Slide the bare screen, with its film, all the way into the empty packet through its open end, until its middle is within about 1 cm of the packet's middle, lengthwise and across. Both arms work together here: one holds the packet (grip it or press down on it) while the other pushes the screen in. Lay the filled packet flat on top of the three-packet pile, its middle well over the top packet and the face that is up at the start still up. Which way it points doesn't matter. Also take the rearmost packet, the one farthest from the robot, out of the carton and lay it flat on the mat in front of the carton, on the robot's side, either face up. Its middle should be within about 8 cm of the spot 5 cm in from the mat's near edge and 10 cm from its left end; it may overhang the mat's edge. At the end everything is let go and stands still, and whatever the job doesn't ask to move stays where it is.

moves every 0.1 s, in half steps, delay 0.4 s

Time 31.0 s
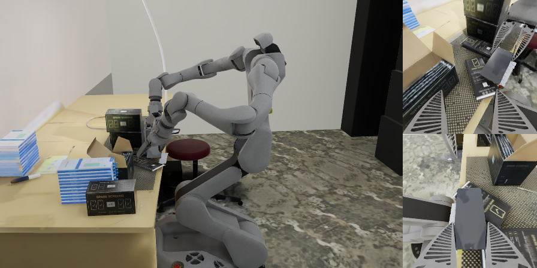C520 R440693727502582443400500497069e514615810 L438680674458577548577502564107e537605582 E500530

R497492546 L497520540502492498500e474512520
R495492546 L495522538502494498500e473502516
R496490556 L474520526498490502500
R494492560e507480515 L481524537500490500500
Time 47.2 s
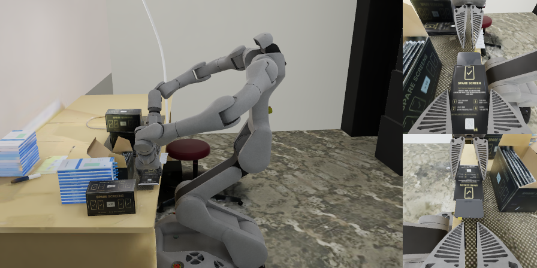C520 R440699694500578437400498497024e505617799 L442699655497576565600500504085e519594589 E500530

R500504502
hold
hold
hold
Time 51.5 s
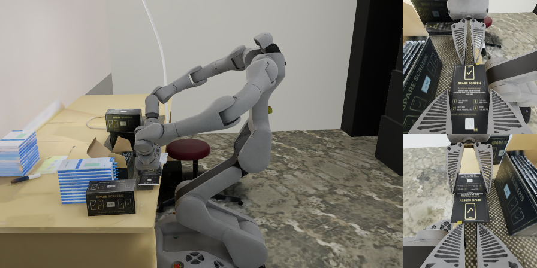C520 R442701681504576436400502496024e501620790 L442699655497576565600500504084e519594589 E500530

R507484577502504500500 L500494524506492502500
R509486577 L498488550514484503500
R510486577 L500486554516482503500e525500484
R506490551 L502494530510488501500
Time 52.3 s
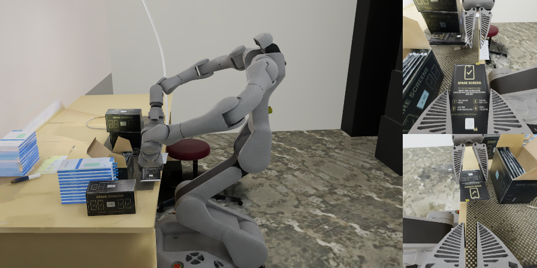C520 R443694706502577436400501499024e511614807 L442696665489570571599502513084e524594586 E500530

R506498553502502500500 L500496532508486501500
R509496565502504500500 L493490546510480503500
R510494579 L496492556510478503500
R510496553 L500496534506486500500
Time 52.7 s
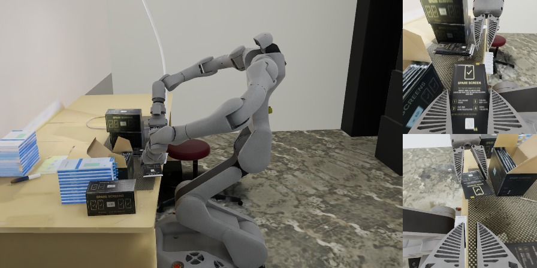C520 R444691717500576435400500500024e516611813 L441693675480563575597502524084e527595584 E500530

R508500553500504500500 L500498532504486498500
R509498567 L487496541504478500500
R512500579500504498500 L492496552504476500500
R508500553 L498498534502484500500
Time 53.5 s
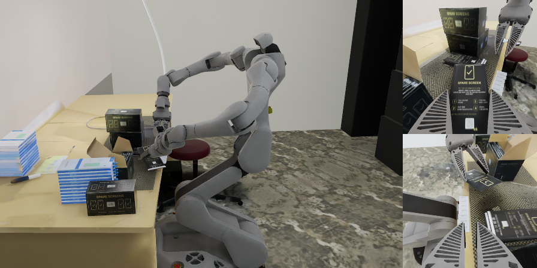C520 R447689740498576435400500504024e527606822 L438691692459556572587502549084e530599583 E500530

R510502555 L500500534500486498500
R513500567500502500500 L487498539500478500500
R512502579500506500500 L492498554502476500500
R512504553 L497500538502486500500
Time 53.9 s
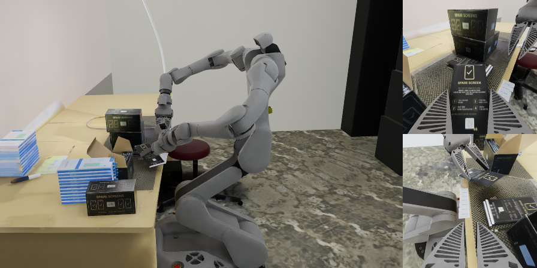C520 R448688751496577436400500507024e532603825 L436691700449555566580502560084e529604586 E500530

R508506525 L491500543500480498500
R507506509 L474500552500466498500
R508506505 L475498570502464498500
R508506503 L469502564500464496500
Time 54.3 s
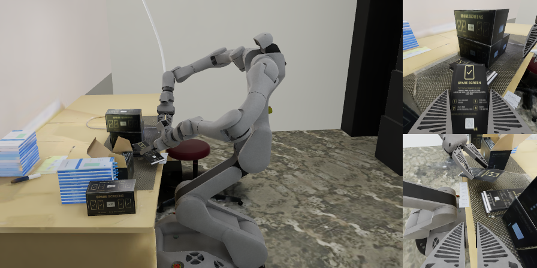C520 R449687763494576436400499509024e535601826 L434690708440554558570502571084e525611592 E500530

R508506505 L462500557500464494500
R508506505 L456498553500464494500e477566621
R504504502 L453500547499464492500e483558627
L459510545499464490500
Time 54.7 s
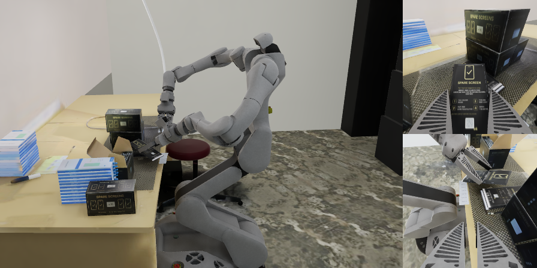C520 R449687763494576436400499509024e536601827 L425690718426556537545502589084e518623609 E500530

L476504530500480494500
L509536539499486486500
L475516518497478490500e528528614
L484516533501480488500
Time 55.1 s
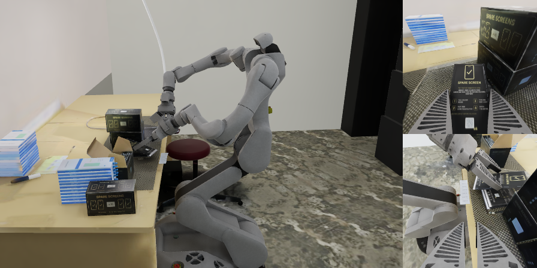C520 R449688764494577436400500509024e536601827 L412686722419557517522502598084e515634629 E500530

L498512528501492492500
L497512510499496488500
Re502510498 L490518497497494480500e490482549
Re502510498 L494516504497496480500e484474551
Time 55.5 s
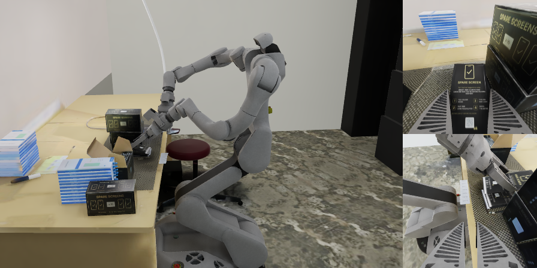C520 R449688764494577436400500509024e536601827 L410691727423563506509501600084e520641650 E500530

R514516503 L501512514497500486500
L498508506497500492500
R490490501 L498510498499500492500
R492492501 L500512496501500492500
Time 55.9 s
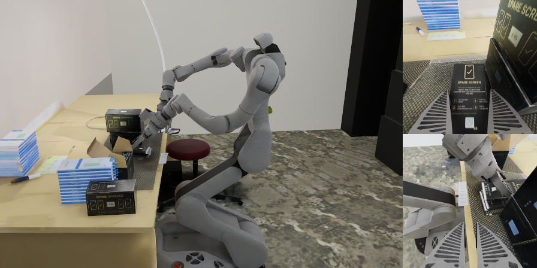C520 R450688764494576436400500509024e536602827 L409694728431572503506501600084e519638659 E500530

L500514498498500494500
L500512500498500494500e499494516
L500506502e503498512
L504504504
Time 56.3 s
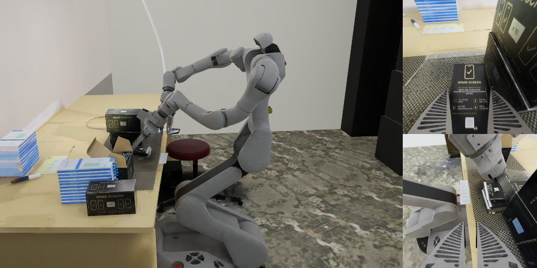C520 R449688764494577436400500509024e536602827 L408697729435576503506502600084e516635663 E500530

L502504498
L502504496
L500504496
L500502498
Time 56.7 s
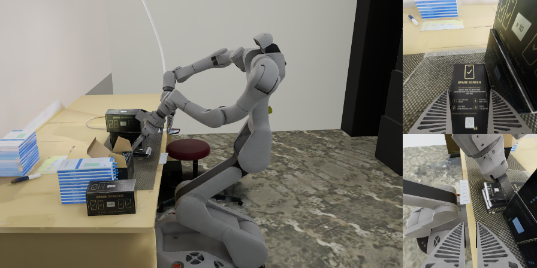C520 R450688764494577436400500509024e536602827 L408697729437577503506501600084e516634665 E500530

hold
hold
hold
L498500498500500500514
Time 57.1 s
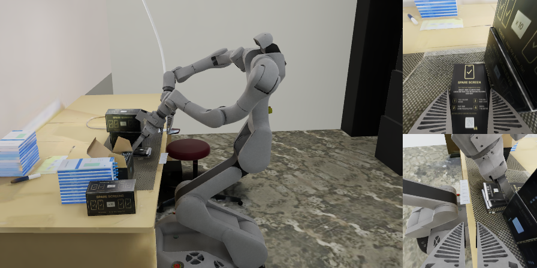C520 R449688764494577436400500509024e536602827 L409698729437578503506502600084e516634665 E500530

L500500498500500500514
L500500500500500500508
hold
hold
hold
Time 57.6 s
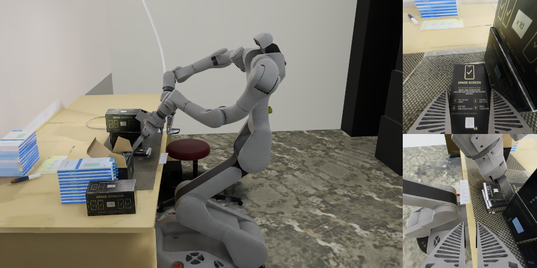C520 R449688764494577436400500509024e536602827 L408698729437578502506502600096e516634665 E500530

L508472495500502500500
L517446489500506500500
L526448480502520502495
L534462468504534502495
L532476450504538502492
L528480446502538504492
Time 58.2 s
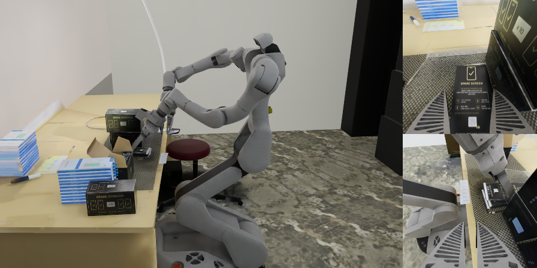C520 R449688764494577436400500509024e536602827 L410691727436577505510502599095e518637661 E500530

L528482446500538504492
L523480437498538506492
L515476427496536506492
L517476429494536504492
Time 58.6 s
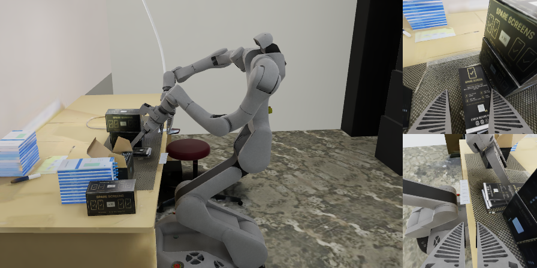C520 R449688764494577436400500509024e536602827 L416685721439576523533498594084e520640647 E500530

L515474429490536501492e473392372
L509470424488534499492e474370384
L496460415484530501492
L492458415478530500492
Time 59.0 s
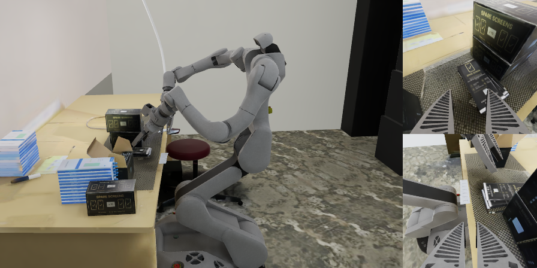C520 R449688764494577436400500509024e536602827 L422681711446574539558500581070e516630620 E500530

L492460421476528498492e473360460
L484454421474524498492e474360476
L472448420472522502492
L475450428472522500492
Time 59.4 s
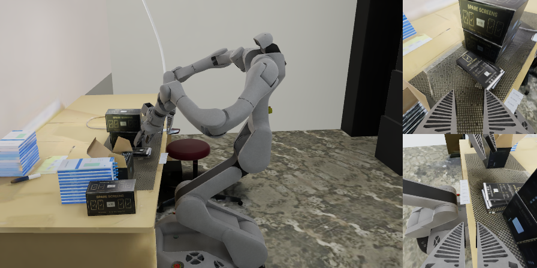C520 R449688764494577436400500509024e536602827 L426678698459581543577506563056e511607602 E500530

L475460436472522498492
L464464437474524500492
L454474445474524498492e475404544
L446482448474524498492e470418560
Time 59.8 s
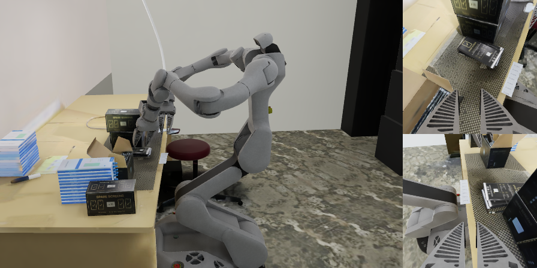C520 R449688764494577436400500509024e536602827 L426673680471591530589514544041e505581601 E500530

L456476477486516503492
L457490483486514501492
L458514471482516497492
L456508477484516497495
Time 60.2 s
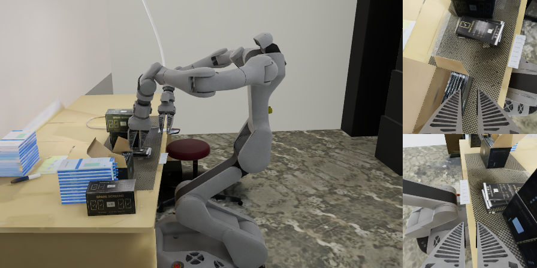C520 R449688764494577436400500509024e536602827 L419672668478596517595518526027e501566608 E500530

L474502492492510499500
L478504494492508499500
L479510484490508497500
L479508488492508497500
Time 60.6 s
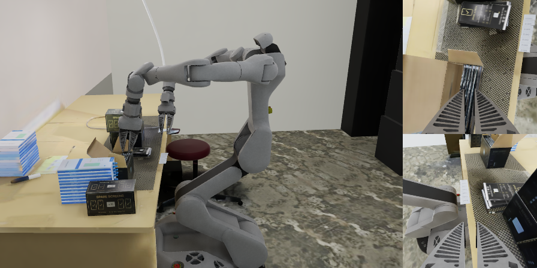C520 R449688764494577436400500509024e536602827 L411673662480598509597518516017e497562616 E500530

L482506493494506500500
L486506493494506500500
L492508493494506498500
L492508495496504498500
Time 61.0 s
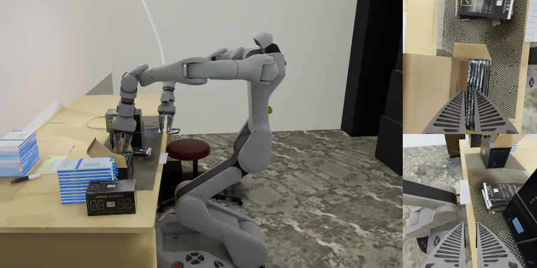C520 R449688764494577436400500509024e536602827 L407674660482598504598518510017e494561623 E500530

L492508495496504498500
L492508493496504498500
L494508496496504500500
L498506498e497492516
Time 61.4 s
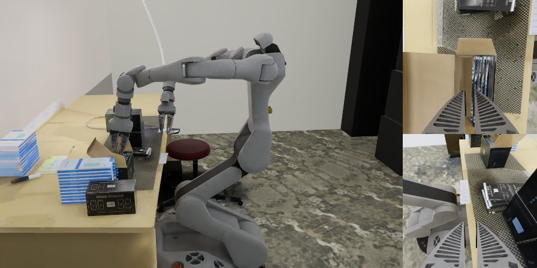C520 R449688764494577436400500509024e536602827 L404675658482598501598518506017e493562627 E500530

L502504500e499492514
L497494508
L500500506
L504502504
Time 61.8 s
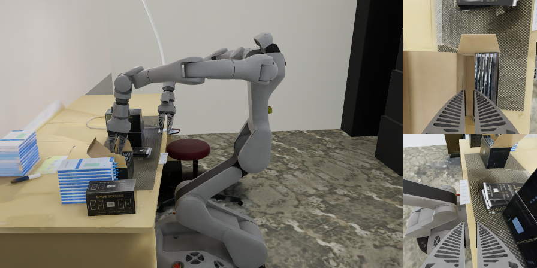C520 R449688764494577436400500509024e536602827 L403677656483599499598517504017e492562630 E500530

L502502504
hold
hold
hold
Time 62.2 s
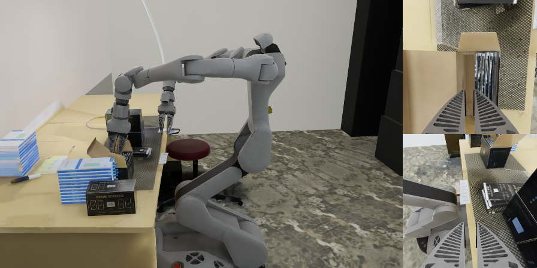C520 R449688764494577436400500509024e536602827 L403676657482598499598518504017e492561630 E500530

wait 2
L500518498
L502534498
L504532498500502498500
L504518498
L502512498
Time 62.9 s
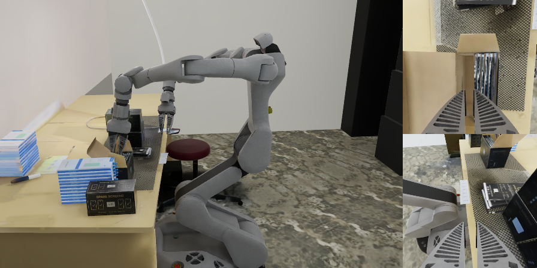C520 R449688764494577436400500509024e536602827 L403678657482598499598518504017e492562631 E500530

L502512498
L498512498
L494508498
L492504497
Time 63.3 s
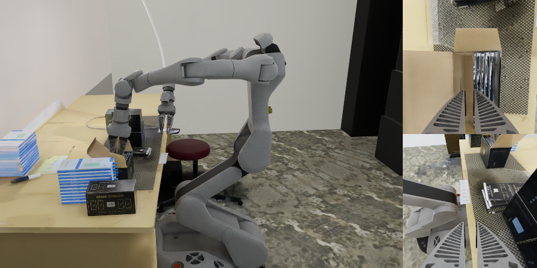C520 R449688764494577436400500509024e536602827 L403681657483599500598517503017e492564631 E500530

L492502497
L492504497e497498520
L496496498e499492514
L500488498
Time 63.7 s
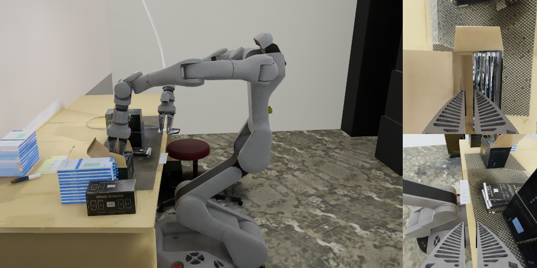C520 R449688764494577436400500509024e536602827 L402682657483599500598517503017e491565632 E500530

L508488499
L514494499
L512496497
L506498496
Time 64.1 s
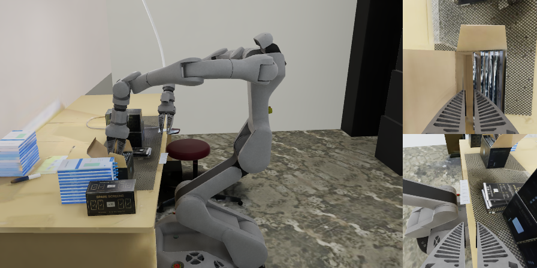C520 R449688764494577436400500509024e536602827 L401681657483598499598517502016e491564634 E500530

L502500496
hold
hold
hold
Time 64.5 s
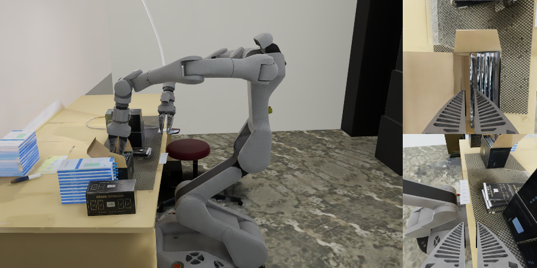C520 R449688764494577436400500509024e536602827 L403680657483599500599517502016e492563632 E500530

hold
hold
L502506498
L502514498
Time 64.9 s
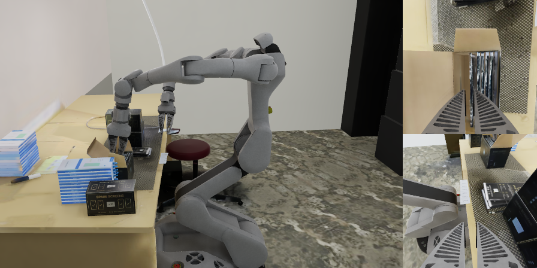C520 R449688764494577436400500509024e536602827 L403680657483599499599517503016e492563632 E500530

L502518500
L502518500
L496516500
L494516502
L496514502
L496512502
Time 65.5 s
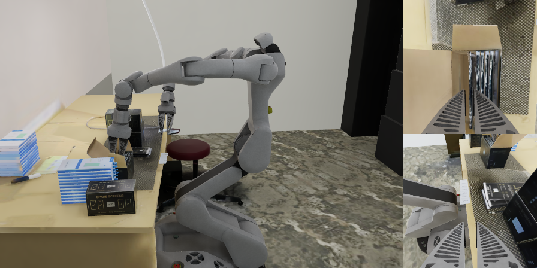C520 R449688764494577436400500509024e536602827 L403683657483599499598517503016e491564632 E500530

L492512499
L492512499
L496508500498500500494
L500504500498500500494
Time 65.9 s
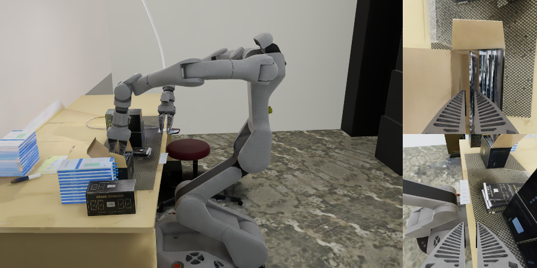C520 R449688764494577436400500509024e536602827 L402685657483599500599517504016e491566634 E500530

L500502500498502500493
L500502498500502500494
L500502498500502500494
L500502498498500500495
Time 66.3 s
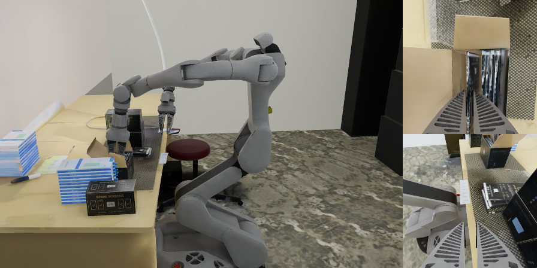C520 R449688764494577436400500509024e536602827 L401686657483599499598517504011e490567635 E500530

L500502500498500500504
hold
hold
hold
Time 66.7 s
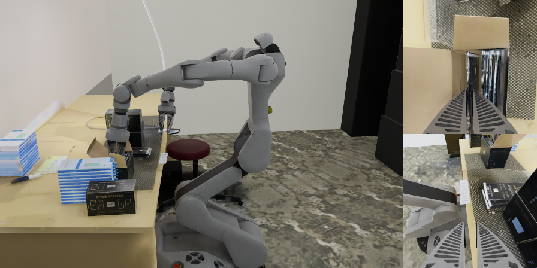C520 R449688764494577436400500509024e536602827 L401686657483599499598517504011e490567635 E500530

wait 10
L500492498
L500480498
L498454498
L496436498500500500504
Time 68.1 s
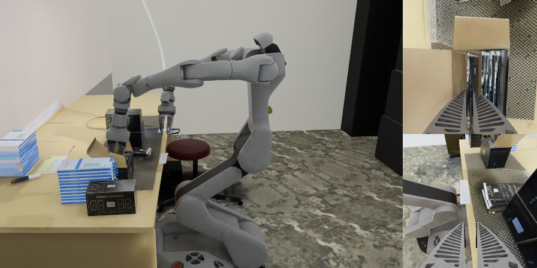C520 R449688764494577436400500509024e536602827 L401686657483599499598517504011e491567635 E500530

L496426498
L498422500500500504500
L500420502500500506500
L502420502502500506500
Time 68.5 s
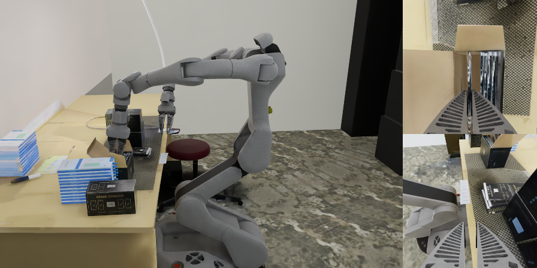C520 R449688764494577436400500509024e536602827 L402679657484599499599516503007e491563634 E500530

L502420502502500506500
L502420502502498506500
L502450504
L500480504
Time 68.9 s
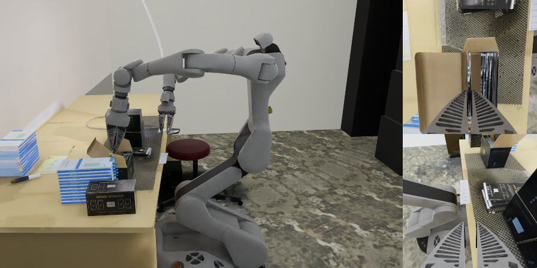C520 R449688764494577436400500509024e536602827 L402665657481598498598519502007e494554631 E500530

L502496504
L502496504
L502496504
L502498504
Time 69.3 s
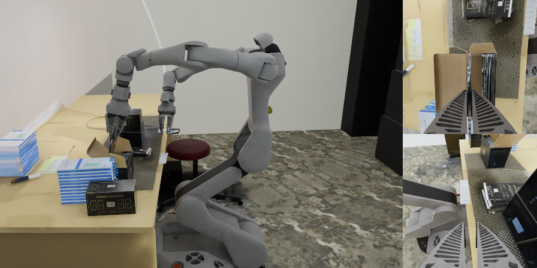C520 R449688764494577436400500509024e536602827 L402655656478598498598522503007e497548628 E500530

L500498504
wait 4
L530500502499502510500
L558498502501504520500
L573494495500504524500
L547494491499500516500
L549498493499500514500
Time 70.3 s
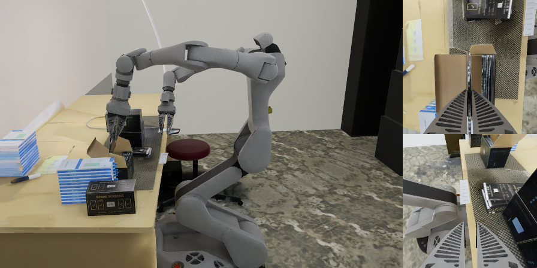C520 R449688764494577436400500509024e536602827 L404655658476597499597525503007e499547624 E500530

L558496498500502522500
L574500497500502522500
L551504494499502514500
L549514493501502516500
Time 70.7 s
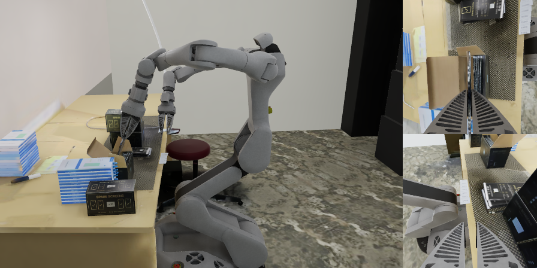C520 R449688764494577436400500509024e536602827 L415654658462593499593538501007e506546609 E500530

L558516498502504526500
L565526495501504520500
L559544494500504522500e516546471
L552554498502504532500e508548478
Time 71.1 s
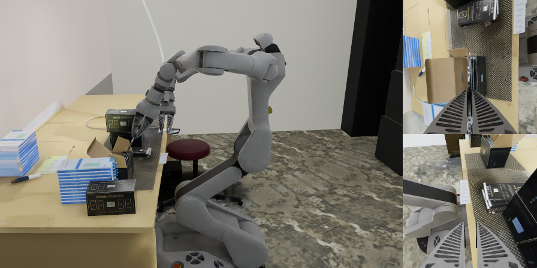C520 R449688764494577436400500509024e536602827 L426653659448586501586552499007e513550598 E500530

L538536499500504524500
L536546499500506528500e501560486
L534560500502508532500
L530550502503504518500
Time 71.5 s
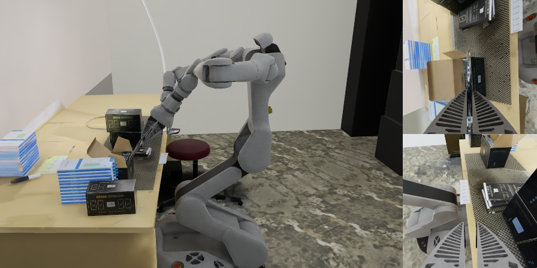C520 R449688764494577436400500509024e536602827 L437660658433574503574567497007e516562591 E500530

L528552504505504518500
L522560502504506530500e500590502
L526556502503504518500e502572504
L514552505503504518500
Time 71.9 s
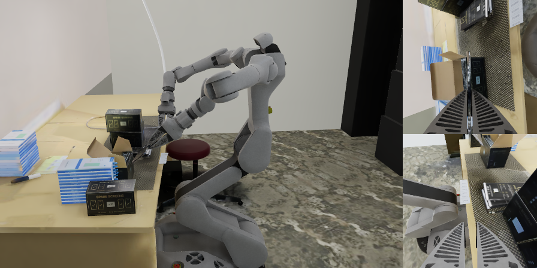C520 R449688764494577436400500509024e536602827 L442669658420560506559580495007e517575589 E500530

L510562503502504524500
L518566501501502516500
L514558505503502512500e526582506
L506550506503502514500e532576502
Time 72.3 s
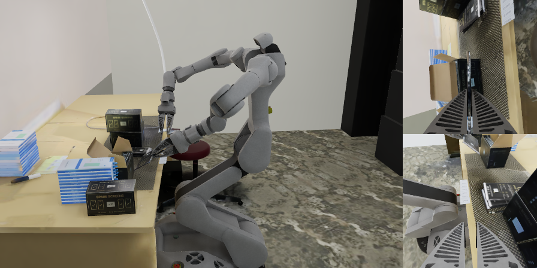C520 R449688764494577436400500509024e536602827 L444677658412546510546589495007e517589589 E500530

L516564495502500506500
L512540503502500504500
L502522504e522536502
L502520504500502504500e526534498
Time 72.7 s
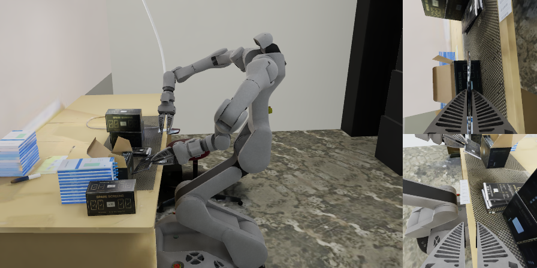C520 R449688764494577436400500509024e536602827 L444688658407534511534594495007e520603591 E500530

L512532497
L508520501
L502508506
L500506506e524522496
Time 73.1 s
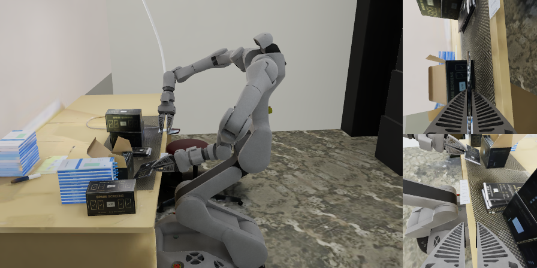C520 R449688764494577436400500509024e536602827 L445695658406532511532595495007e523611592 E500530

L500506506e530524494
L514528495
L506516498
L502504500
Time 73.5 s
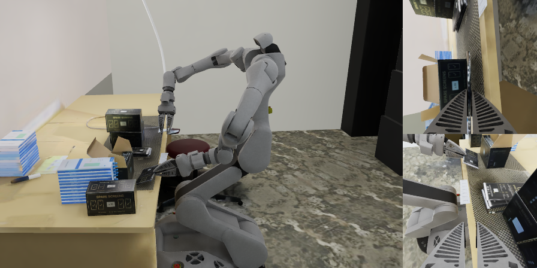C520 R449688764494577436400500509024e536602827 L444695659405530512530595495007e525614592 E500530

Le512508497
Le512508497
L508504503
L504500504
